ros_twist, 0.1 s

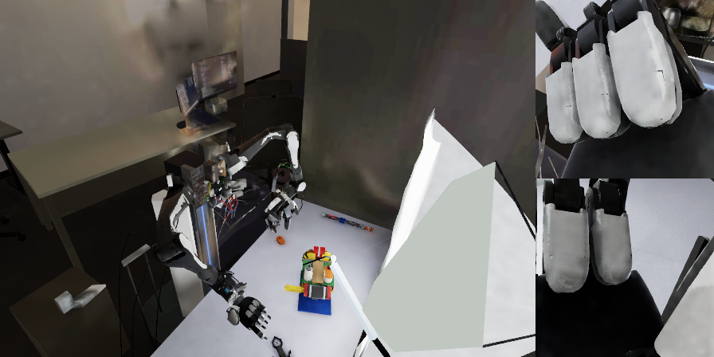R 428 -345 190, 45 -86 26, -82 -27 50, 70, tips 29 121 78, 33 25 84, 22 77 10, 38 76 -3, 52 74 -17. L 223 214 80, 20 -13 -97, -55 -84 0, 46, tips 31 -105 76, 33 -32 78, 21 -71 12, 35 -70 -1, 51 -70 -13. Camera 782 -809 1092, -45 72 -53, 85 53 0

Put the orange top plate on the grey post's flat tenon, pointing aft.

right_twist: {linear: {x: 0.000, y: 0.000, z: 0.000}, angular: {x: 0.00, y: 0.00, z: 0.00}}
right_gripper: {position: 0.069}
right_thumb: {thumb_x: 0.000, thumb_y: 0.000, thumb_z: 0.000}
right_index: {index_x: 0.000, index_y: 0.000, index_z: 0.000}
right_middle: {middle_x: 0.000, middle_y: 0.000, middle_z: 0.000}
right_ring: {ring_x: 0.000, ring_y: 0.000, ring_z: 0.000}
right_little: {little_x: 0.000, little_y: 0.000, little_z: 0.000}
left_twist: {linear: {x: -0.014, y: 0.004, z: -0.032}, angular: {x: 0.05, y: 0.11, z: 0.02}}
left_gripper: {position: 0.051}
left_thumb: {thumb_x: 0.000, thumb_y: 0.000, thumb_z: 0.000}
left_index: {index_x: 0.000, index_y: 0.000, index_z: 0.000}
left_middle: {middle_x: 0.000, middle_y: 0.000, middle_z: 0.000}
left_ring: {ring_x: 0.000, ring_y: 0.000, ring_z: 0.000}
left_little: {little_x: 0.000, little_y: 0.000, little_z: 0.000}
